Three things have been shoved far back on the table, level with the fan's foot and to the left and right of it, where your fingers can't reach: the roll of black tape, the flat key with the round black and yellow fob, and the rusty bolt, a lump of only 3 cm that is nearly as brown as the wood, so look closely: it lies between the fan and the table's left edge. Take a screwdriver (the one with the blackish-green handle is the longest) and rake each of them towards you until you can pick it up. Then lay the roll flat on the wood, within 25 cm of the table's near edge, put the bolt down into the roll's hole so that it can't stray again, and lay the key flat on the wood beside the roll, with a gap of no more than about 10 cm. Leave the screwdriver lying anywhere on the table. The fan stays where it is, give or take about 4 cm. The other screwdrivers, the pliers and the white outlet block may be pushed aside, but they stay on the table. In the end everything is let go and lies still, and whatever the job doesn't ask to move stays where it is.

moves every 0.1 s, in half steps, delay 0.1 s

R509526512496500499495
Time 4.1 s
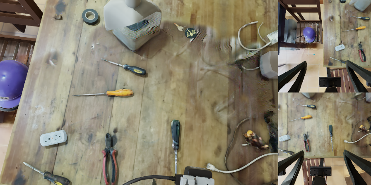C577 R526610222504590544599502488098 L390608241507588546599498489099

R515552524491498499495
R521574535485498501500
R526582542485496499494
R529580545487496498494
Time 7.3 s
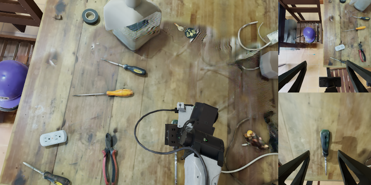C577 R543668251501599511600499495069 L390608241507588546599498489099

R500502494
R500502494
R499500496
hold
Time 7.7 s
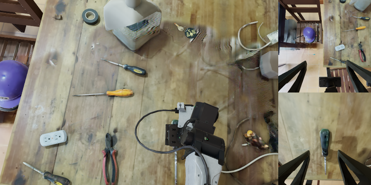C577 R543668250501600509600500496069 L390608241507588546599498489099

hold
hold
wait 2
R501524504502500499492
R502542506500500500492
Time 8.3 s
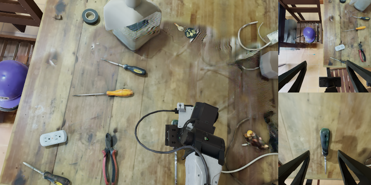C577 R543668250501600509600500496066 L390608241507588546599498489099

R502556506
R501550502
R501544502500502500492
R501534504504502499492
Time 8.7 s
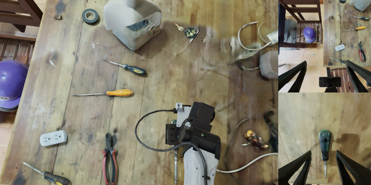C577 R543675251500600508600500496056 L390608241507588546599498489099

R501534504
R501534502
R501532502
R500532500
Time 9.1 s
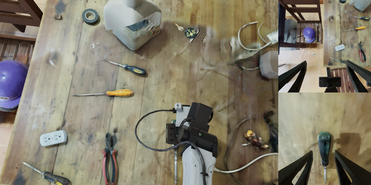C577 R544678252501600510600500496054 L390608241507588546599498489099

R499530498
R499530498
R499524498
R499520496
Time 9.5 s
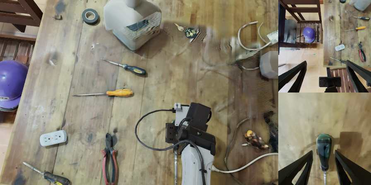C577 R544681252501600510600499496054 L390608241507588546599498489099

R498514494
R498512494
R497512492
R497512492
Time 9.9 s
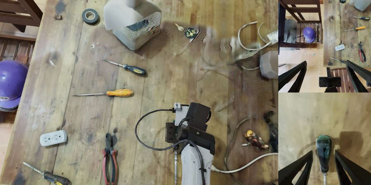C577 R544682252501599510600499496054 L390608241507588546599498489099

R498510494
R499504498
hold
hold
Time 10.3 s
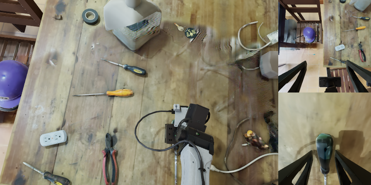C577 R544683252501600510600499496054 L390608241507588546599498489099

hold
hold
R500500500498500501460
R500500500498500501460
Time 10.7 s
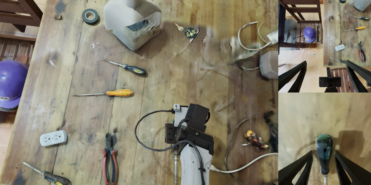C577 R544683252501600510600499495036 L390608241507588546599498489099

R499500498498500501464
R500500500498500501467
R500500500498500501467
R500500500498500501467
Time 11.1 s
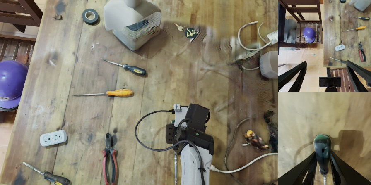C577 R544683252501600509600499495033 L390608241507588546599498489099

R498460501
R494418500500498500490
R481402507502488499490
R468398512504480499490
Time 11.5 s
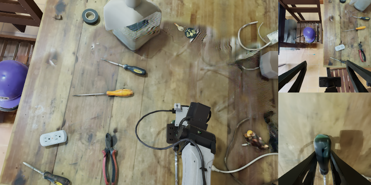C577 R544678252500600506600500495033 L390608241507588546599498489099

R447418513506466498490
R430434517508454497490
R420448520508446499490
R420454527510444498490
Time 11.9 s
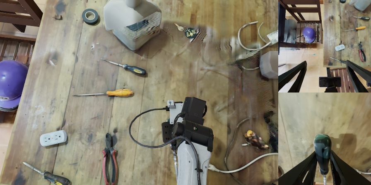C577 R534674253499600503599501515033 L390608241507588546599498489099

R424454530513442500490
R422454532515442499490
R420458533513442502490
R418460532511442502490
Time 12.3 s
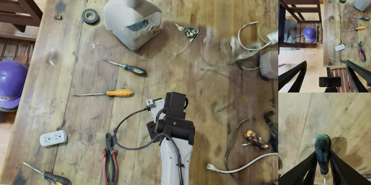C577 R523672256498600504592500540033 L390608241507588546599498489099

R416462532511440502490
R417470530510440503490
R415480524506440504490
R415486522504442505490
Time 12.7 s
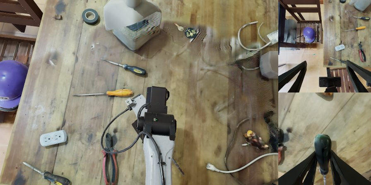C577 R511669261497600506578498563033 L390608241507588546599498489099

R415488522504442505490
R415484522504442505490
R415482522504440505490
R415482522504440505490
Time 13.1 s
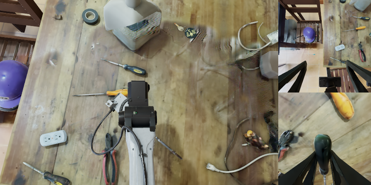C577 R501670264496600505561498579033 L390608241507588546599498489099

R413484519501440504490
R414486516501440504490
R414486514501440504490
R415484512500440506490
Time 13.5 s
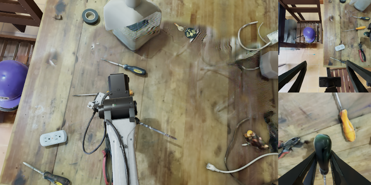C577 R489670268495600504537498593033 L390608241507588546599498489099

R419490510500444506490
R424498508499448504490
R441518502499458504490
R457530499499468504490
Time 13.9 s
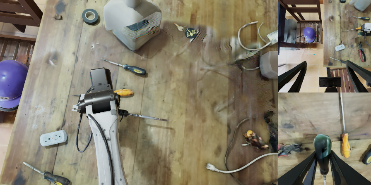C577 R479671271494600503515498599033 L390608241507588546599498489099

R471534498499478504490
R479522501502484506490
R480522503502488506490
R479518501503490508490
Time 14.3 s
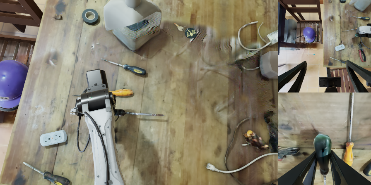C577 R478677271494600501509500600033 L390608241507588546599498489099

R481520500503492508490
R480518499502492506490
R481516500504492505490
R480514503505492507490
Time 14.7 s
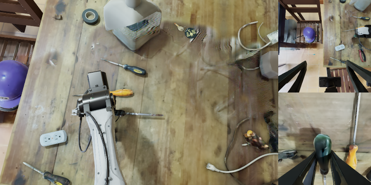C577 R478680271494600501508500600033 L390608241507588546599498489099

R481516500502492506490
R480510503504492505490
R481504500502492506490
R480500499502492506490
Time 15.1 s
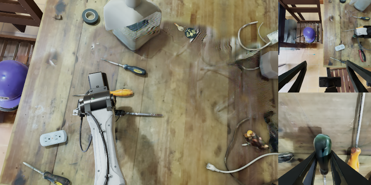C577 R478683271494600501508499600033 L390608241507588546599498489099

R482498498502492506531
R482498498502492506531
R482498498502492506527
R484496497502494506500
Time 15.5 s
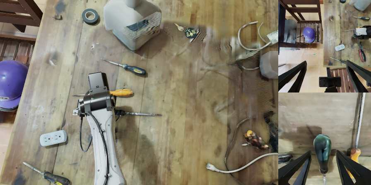C577 R477683271493600501506499600063 L390608241507588546599498489099

R487494498
R493492498
R497490503
R501490502
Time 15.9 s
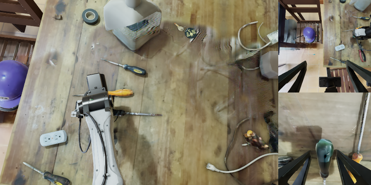C577 R475684270492600501505500600063 L390608241507588546599498489099

R501486504
R501488504
R501488502
R501488502
R501490502
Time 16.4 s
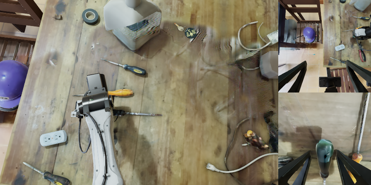C577 R475683270491600501505499600063 L390608241507588546599498489099

R501494502
hold
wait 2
R504472499 L520514508503510497500
R508442497500504500500 L540528515506520494500
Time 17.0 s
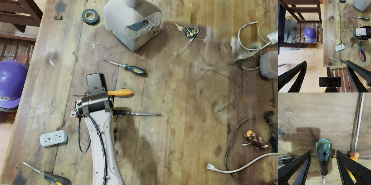C577 R475682271491600502505498600063 L390609241507589546599498489099

R509420497 L552538520509526490500
R524416491503514503500 L565534527515534488495
R538424482505522502500 L572530534521538486495
R543448478501524504500 L562518531521534488500
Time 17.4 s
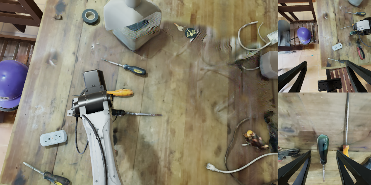C577 R477670270490599506507495600063 L398618243517588544597493476094

R556470473502532506500 L565522534522536486500
R563488473505538507500 L569522537524536485500
R554498478505536507500 L564518530522534486500
R555488493512538509500 L567518533522536486495
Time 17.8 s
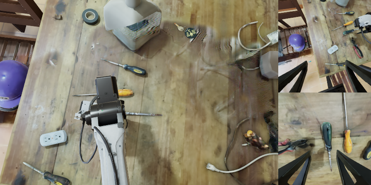C577 R486666263490599507523496597063 L407625247530585544591489460094

R555482499516540509500 L572520536524538485495
R549488495513536508500 L564520530521534486500
R556484495514538510500 L568526531518536485500
R558484496516540509500 L570530536520538484500
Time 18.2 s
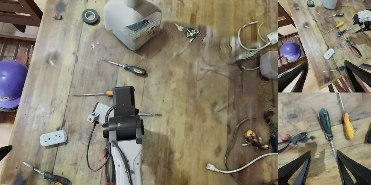C577 R495663261489598515539491591063 L415630250541579545583487446090

R549488495514536510500 L567528531518534485500
R556486495514538510500 L570532530518536485494
R557486494516540509500 L574528533520538484494
R550490497513536508500 L566522529518536485500
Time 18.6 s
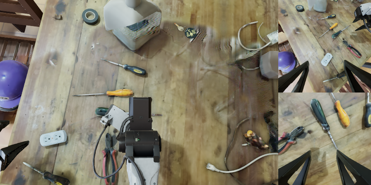C577 R505661256489597522558488581063 L426638255554574540571486431084

R557486494513538508500 L568530529517538483500
R560484495516540509500 L572530529519540482500
R553488494512536510500 L566526523518536485500
R559486492514538510500 L572530523517538483495
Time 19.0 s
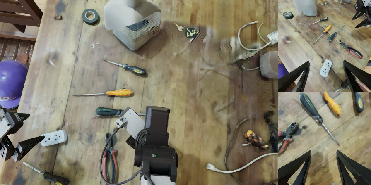C577 R513659253490595529570486570063 L434644258563570535560486421084

R559484493516540509500 L575530524519540482495
R550490492513534508500 L565526521517536483500
R557486494513538508500 L569530520517538483500
R562486495516540509500 L572526523520540480500
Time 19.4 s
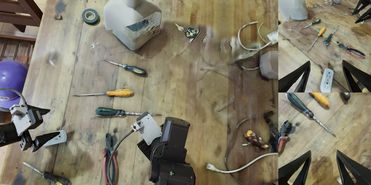C577 R521656250493593535582485556063 L442651262571565527546487412080

R555490493512536510500 L567520520519536482500
R561486491514538510500 L570518524518538481494
R563484492516538509500 L574512529522540479494
R555488493513534508500 L567506527522536479500
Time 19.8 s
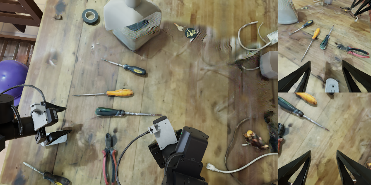C577 R531654246496591541591486539063 L452659265579559518530489405075

R561486491513536508500 L570518522520538480500
R563484492516538509500 L571522519518540481500
R555488493513534508500 L565516521517536481500
R562486490515538507505 L568522518517538481495
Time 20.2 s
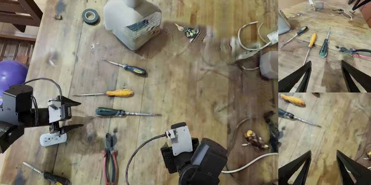C577 R540652242502589546597488521063 L461665269584554508513494401075

R564484490516540509505 L569526515516542479495
R555488493513534508500 L562520512515538482500
R568484488515540507500 L540512498508526487500
R574482488518542508500 L518500485501516491500
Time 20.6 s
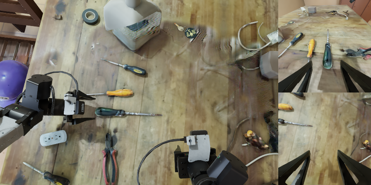C577 R548650239507587549599490503067 L470670273587549499498501400070

R559486492515534507500 L509490488499510492500
R561484491515534505500 L507490491499508492500
R555486493515532505500 L507490491497506492500
R555486493515532505500 L508492493498506494500
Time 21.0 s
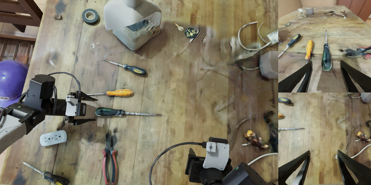C577 R557647236513585552599494485067 L470670272588547497496501400070

R547488496512526504500 L506494494498506494500
R539490501512522504500 L505498496
R535490502511518502500 L502502495
R539488503511518502500 L501508496
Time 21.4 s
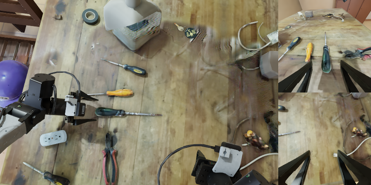C577 R563646233517583553596498473067 L471668272589545495493501400070

R537488503511518500500 L499506498
R536488504511516500500
R534486507510514498500
R534486507510514498500
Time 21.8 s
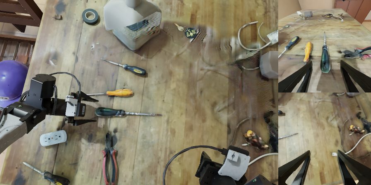C577 R565646232519583553595500467067 L471669271589545494493501400070

R534486507510514498500
R531486510509512497500
R527486511509510497500
R524486513508506497500
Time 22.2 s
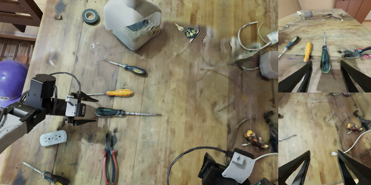C577 R567646231520582553593501463067 L471669271589545494493501400070

R522488513507506495500
R522488513507506495500
R522488513507506495500
R519488512507504495500
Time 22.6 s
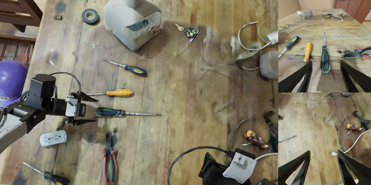C577 R567645232521582554593501462067 L471669271589545494493501400070

R516492509
R510500505
R505506502
R502508499
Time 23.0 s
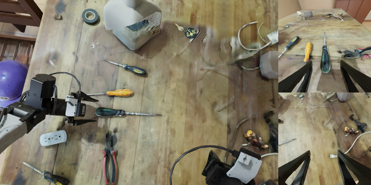C577 R569644233523580556592500461067 L471669271589545494493501400070

R500506500
hold
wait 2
L509518501500498500494
L515538501500498500494
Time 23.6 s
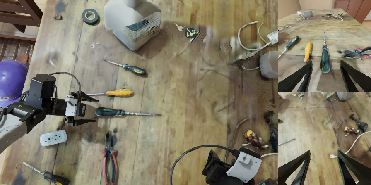C577 R570644233523580556592500461067 L471670272589545494493501400066

L522552501499498503492
L521556499497498503495
L515548499
L508530504
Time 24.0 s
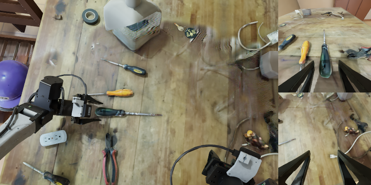C577 R570644233523580555592500461067 L475677271589545493492500400060

L504522505500496500494
L503522503500496500494
L505526502
L506528498
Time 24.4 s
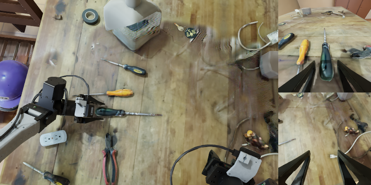C577 R570644233523580555592500461067 L476679272589544494492502400055

L506526498
L506524498
L504522499
L502518499
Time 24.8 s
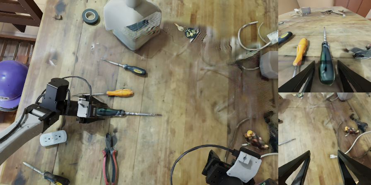C577 R570644233523580555592500461067 L477682272590544493492501400055

L497514499497496503500
L497510499497496503500
L497510499
L497510499
L497510499
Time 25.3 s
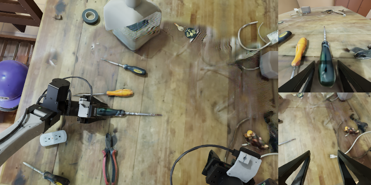C577 R570644233523580555592500461067 L477682272589544494492501400055

L497508499
L497508497
L499506496
L499504496
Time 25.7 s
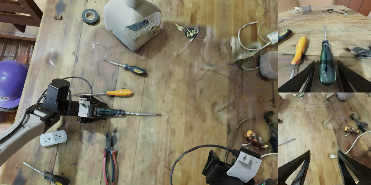C577 R570644233523580555592500461067 L477683272589545494493500400055

hold
hold
hold
hold
L500498500500500500460
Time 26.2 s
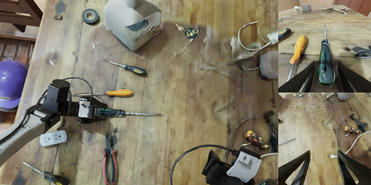C577 R570644233523580555592500461067 L477684271589545494494500400055

L500498500500500500460
L500498500500500500465
L500498500500500500466
L500498500500500500466
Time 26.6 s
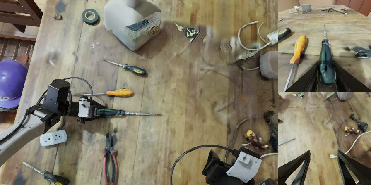C577 R570644233523580555592500461067 L477684271589545494494500400036

hold
L498454501
L497410503
L476386517503492501490
L459366538510486498490
L445376558518482496490
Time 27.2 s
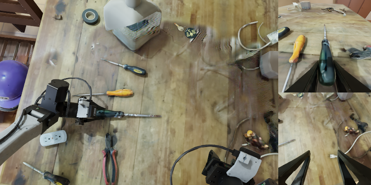C577 R570644233523580555592501461067 L475678270587548494495496400036

L428402571520476497490
L418430574518472498490
L442448553515480499490
L447448549516482498490
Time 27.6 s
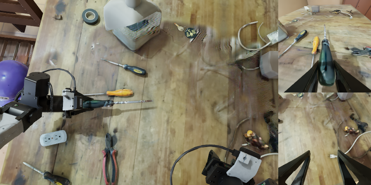C577 R570644233523580555592501461067 L463672279587549507508500400036

L445442554518482498490
L433436562522478496490
L440434558522482496490
L436432559522480496490
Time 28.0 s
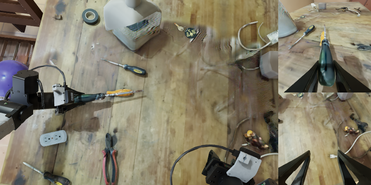C577 R570644233523580555592501461067 L455672285584551516518502402036

L439432560525480497490
L431430568525478497490
L443430559525482497490
L439428560525480497490
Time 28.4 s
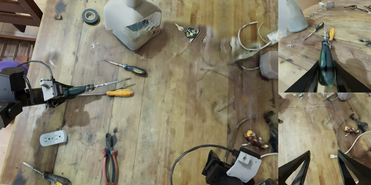C577 R570644233523580555592501461067 L445671292582552526528504404036

L438426565527478499490
L428422573530476500490
L440424562527480499490
L435422566528480501490
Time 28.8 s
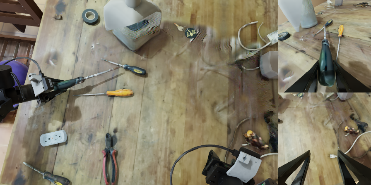C577 R570644233523580555592501461067 L435671298577552537539508408036

L434420571528478501490
L425418580530476502490
L439420571530480500490
L432426571528480501490
